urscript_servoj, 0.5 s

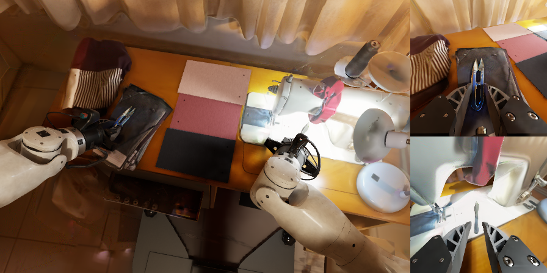R joints -70 -57 38 -111 72 8 -89, 444 -186 44, 69 -39 -61, -49 -87 0, 24. L joints -21 -11 62 -99 -81 3 -6, 449 343 37, 63 -33 -70, -46 -89 0, 23. Camera 117 32 800, 39 5 -92, 11 -99 -1
servoj([-1.2264, -0.9990, 0.6567, -1.9396, 1.2649, 0.1379, -1.5605]) # right
rq_move(181) # right
servoj([-0.3725, -0.1957, 1.0754, -1.7235, -1.4109, 0.0476, -0.0978]) # left
rq_move(184) # left

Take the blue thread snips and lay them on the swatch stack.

servoj([-1.2721, -1.0388, 0.7293, -1.9141, 1.2273, 0.1933, -1.5213]) # right
rq_move(184) # right
servoj([-0.3562, -0.2090, 1.0757, -1.7134, -1.4208, 0.0314, -0.0948]) # left
rq_move(255) # left
